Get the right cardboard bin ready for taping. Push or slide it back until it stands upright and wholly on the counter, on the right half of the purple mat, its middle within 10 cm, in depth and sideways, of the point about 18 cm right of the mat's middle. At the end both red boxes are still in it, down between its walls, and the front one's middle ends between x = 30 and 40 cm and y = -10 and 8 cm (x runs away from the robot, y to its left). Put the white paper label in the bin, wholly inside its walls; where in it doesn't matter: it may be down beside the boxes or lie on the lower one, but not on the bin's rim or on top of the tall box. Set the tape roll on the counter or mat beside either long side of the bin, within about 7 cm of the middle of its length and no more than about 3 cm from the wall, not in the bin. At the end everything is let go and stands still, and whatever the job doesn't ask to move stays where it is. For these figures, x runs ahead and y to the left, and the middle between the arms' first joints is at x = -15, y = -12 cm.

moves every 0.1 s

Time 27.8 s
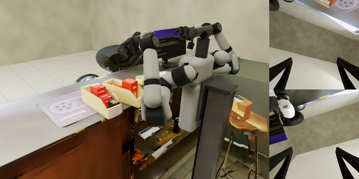C525 R570556590431538561428471437089e659601562 L485554497430536562446532422090e522602413

R494510506498501498500 L502510504497501497500
R488521511497501496500 L504521508493501494500
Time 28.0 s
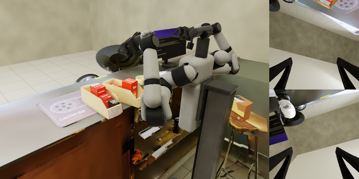C525 R569557591432540562427472438089e659600562 L486555498431538562446531422090e521601413

R484529514496500493494 L506530511490502492491
R483530514495500493494 L506534512489502491491
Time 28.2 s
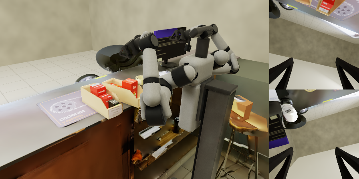C525 R566562594434543561426473439087e659600563 L487559500434543561446529421085e521600412

R483530514495501493500 L505534511490502491500
R483531514495500493495 L506534512490502491495
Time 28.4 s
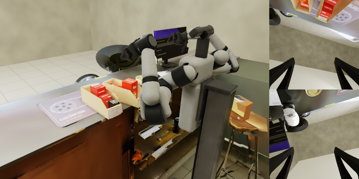C525 R563567597437548561423475441083e659599564 L488564502437550559446526420080e521599412

R482531514495500493495 L506534512489502491495
R482531514495500494500 L506533511489502491500
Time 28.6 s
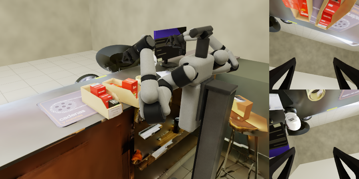C525 R559575601440554559422476443079e659597566 L490572505442559556446523419075e520597412

R482531513496500493500 L506534511489502491494
R483532514495501493500 L507534511489502491494
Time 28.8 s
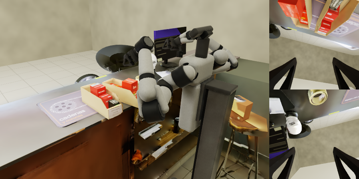C525 R556581605444559558420479444079e658595568 L491578508446566552446521418071e518596412

R483531513495500493500 L508534511489502491500
R483531514495500494491 L508533511489502491494
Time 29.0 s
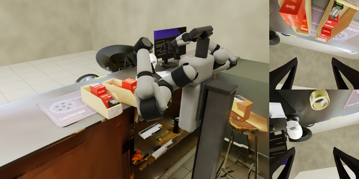C525 R552587607447563557419481445076e657592570 L492583510451572548446518418067e516593413

R483529515495501494491 L507534511489502491494
R483530515495501494500 L507534510489502491500
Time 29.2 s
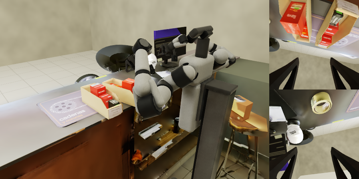C525 R549593611451567555417483447069e655589573 L493589513456578544446516418063e514591414

R483530515495500494500 L507534510489502491494
R483530515495500493500 L508533510489501492494
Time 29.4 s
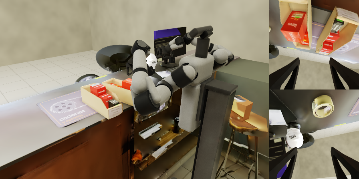C525 R547597613453570554416484447069e653587575 L494594514460582540445514418060e512589415

R483530515495501493500 L507533510489501492500
R483530514496501494492 L507533509489502492495
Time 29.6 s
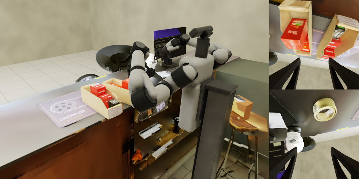C525 R543604617458575551415487449068e649583579 L496601517466588533445510417055e509586418

R483531515495501494492 L507532509489502492495
R483531515495501493495 L507531510490502492500
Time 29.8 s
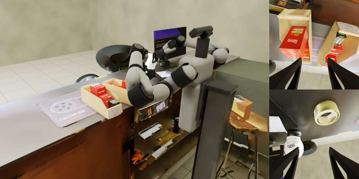C525 R540610621462578549414489451061e645579581 L498608519471592526444506418051e506583420

R483530515495500493495 L506531511490502492494
R483530514495500493495 L506530512491502491494
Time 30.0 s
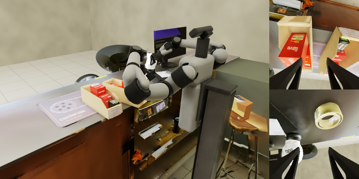C525 R536616624466582547413492452058e640576584 L499613521477595520443503418047e502580424

R483531515496501494500 L507530511491502491500
R483531514496501494500e467473512 L506526509492501492500
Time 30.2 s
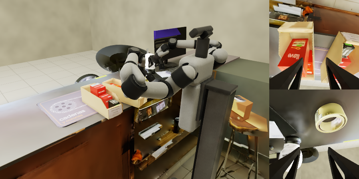C525 R533623627471585544412494453057e634572587 L500619523482597515441502419045e499577428

R485529512495500494500e466472510 L505520507494501494500e489484516
R485517511497500495500 L503515506495500496500e492485513
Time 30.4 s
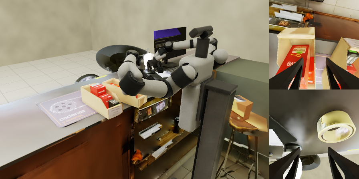C525 R532630630476588542411497454057e628567589 L502624524488599510442501419045e497575431

R483506510499500498500 L501507506497501499500
R491509504 L500501506
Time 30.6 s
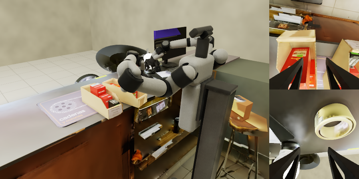C525 R528630632476587542411499454057e623565589 L502625525489599507441499420045e496573433

R495512502498500498493 L498499503
R496513503497500498493e484489501 L498499502
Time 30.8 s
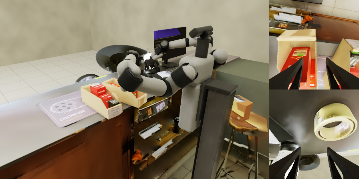C525 R528632633478588541411499454052e621564590 L502625525489599508441499420045e496573433

R495512503497500498500e482487501 L498499501e499493500
R494506502 L498499501e500493500
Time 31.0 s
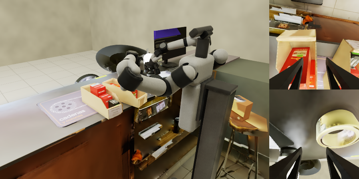C525 R529636633481590539411501455050e618562590 L502626525490599507441500419045e496572434

R491499503500500501500 L499497502
R494503503499500500500 L500497502
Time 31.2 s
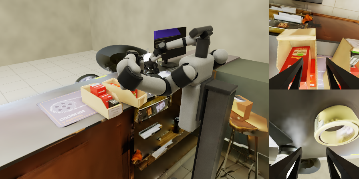C525 R526635634480589540411501454050e616561590 L502625525489599508441499419045e496571434

R495506502498500499500e486492499
R496508501e485492499
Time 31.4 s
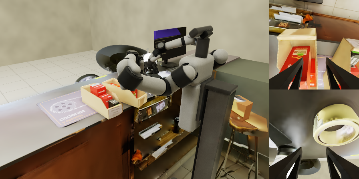C525 R526637634481590539411501455050e613560590 L502625526489599508441500419045e496571434

R497505500
R495497501
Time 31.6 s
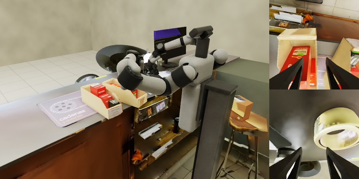C525 R526638635482591539411502455050e612559590 L502625526489599508441500419045e496571433

R497497501
R498498500
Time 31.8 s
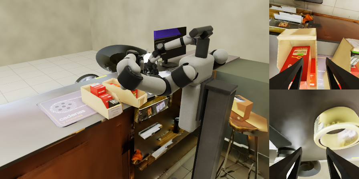C525 R526638635482590539411502455050e612559590 L502625526489599508441500419045e496571433

R498498500
R498498500
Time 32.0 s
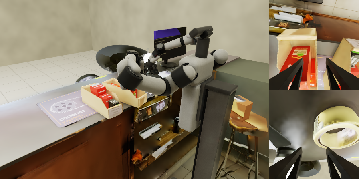C525 R526638635482590538411501454050e612559590 L502625526489599508441500419045e496571433

hold
hold
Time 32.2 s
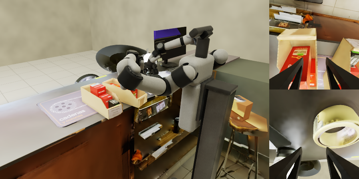C525 R526637635481590538411501455050e612559590 L502625525489599508441500419045e496571433

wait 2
R496508499 L497513500500499500500
R492517499 L494526500499498500500
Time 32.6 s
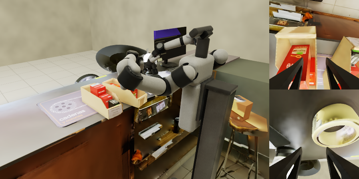C525 R524638635480590539411500455050e611559590 L500627526487599509442500419045e496571434

R493525500 L496536499
R499532500e484507502 L500540498498499498500
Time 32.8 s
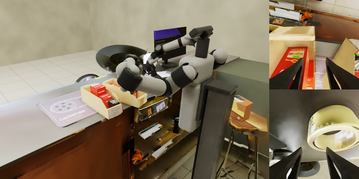C525 R522642635480590538411499455050e608561590 L498633526486599509443499418045e495573434

R501530501e485505501 L502537499
R501527502 L503535498
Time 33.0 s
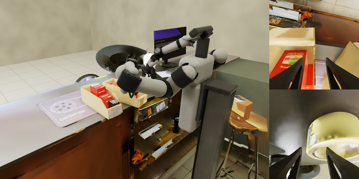C525 R522647635480590538411499455050e605561590 L498639527486599509443499418045e495575435

R501517502500500499460 L505523497498501497460
R503510501500500498460 L505512497498500497460e498497503
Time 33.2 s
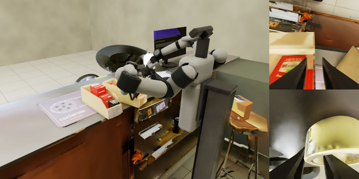C525 R522650635480590538411500455027e604562590 L498643526488599508443500418020e494576435

R503504501500500499465 L503505499499500499471e498495502
R502503500500500499481 L501501500500501500491
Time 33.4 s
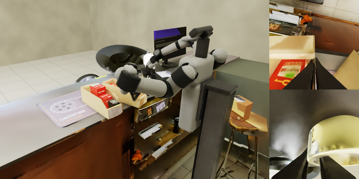C525 R522650635480590538411500455020e604562590 L499645526490599507444500417003e494575435

R502503500500500499481
R502503500500500499481 L499498501
R502503500
R502492500 L495499508
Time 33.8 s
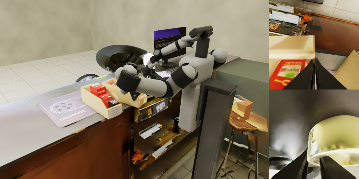C525 R522650635481590538411500454020e604562590 L499644526489599507443500418003e494575436

R502479500 L492499514500502501498
R501470500 L489499518
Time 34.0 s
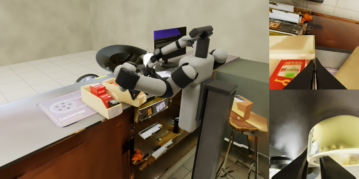C525 R523647635482591537411502454020e605561590 L498644529489599508442500419003e493573439

R497462502 L488500517500502500498e493479524
R497473502 L487500518e494477524
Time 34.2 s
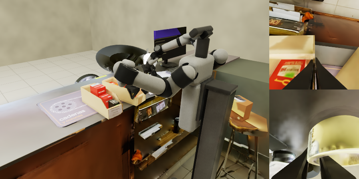C525 R523641636482591538411501455020e606558589 L496644532489599508440500420003e491569444

R498487500 L486498518500502501498
R499496498 L486499518
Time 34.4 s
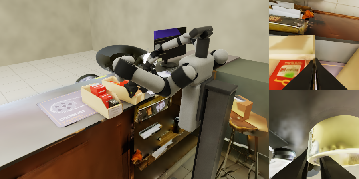C525 R523640636482591538411501455020e606558589 L494644535489599508439500420003e491567447

R499497498 L486499518500502500498
R498496499 L487499518e499482525
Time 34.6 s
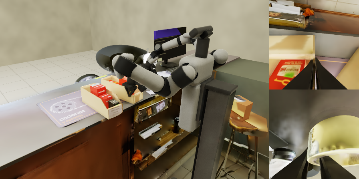C525 R523640636482591538411501454020e606558589 L491644539489599508438500422003e490564453

R498496499 L488500517500501500498e500480526
R498496499 L491498511
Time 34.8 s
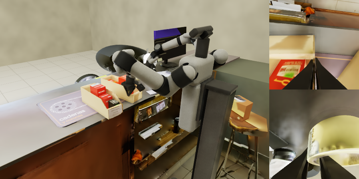C525 R523640636482591538411501455020e606557589 L489644542489599508437499423003e490561457

R498496500 L492499510
R499497500 L491499510500500500498
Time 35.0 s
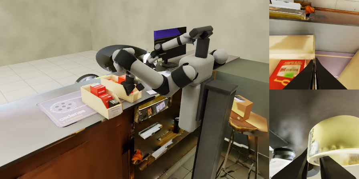C525 R523640636482591538411501454020e606557589 L488644544489599508436499423003e490559460

L491499512e502489516
L494500507501500499498e502489512
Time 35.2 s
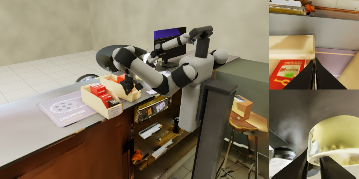C525 R523639636481591538411501455020e606557589 L487644546489599508436499423003e490558462

L495499506
L494499506
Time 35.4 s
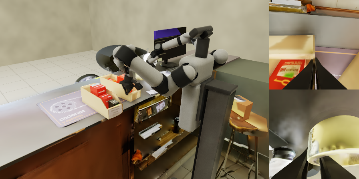C525 R523639636481591538411501454020e606557589 L487644547489599508435499424003e490557464

L493499507
L493499507
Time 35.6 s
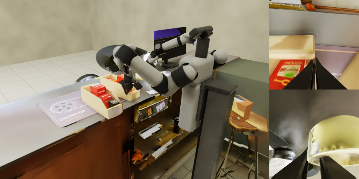C525 R522639636481591538411501454020e606557589 L486644548489599508435499424003e491556466

L493500507500500499498
L494500506
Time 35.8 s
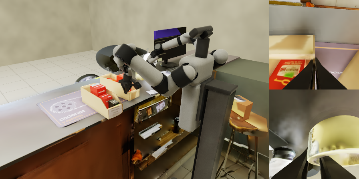C525 R523639636481591538411501454020e606557589 L485643549489599508434498425003e491556467

L497501503
L499503501
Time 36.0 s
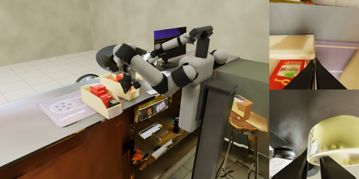C525 R523639636481591538411501454020e606557589 L484643549489599508434498425003e491556468

L499503500
L499502500
L499502500
L499502500
L499502500
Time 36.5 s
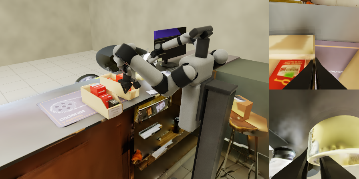C525 R523639636481591538411501454020e606557589 L484643550489599508434499425003e491556468

hold
hold
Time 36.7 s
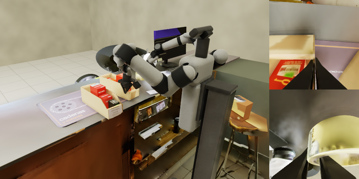C525 R523639636481591538411501454020e606557589 L484643550489599508434499425003e491556468

hold
hold
R490501489500499500490 L500501500500499500534
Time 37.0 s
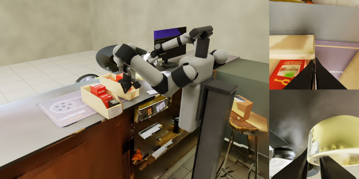C525 R522639635481591538411501455020e606557589 L484643550489599508434499425007e491556468

R479501478500498500490 L500501500500499500534
R483502481 L500501499500500500525
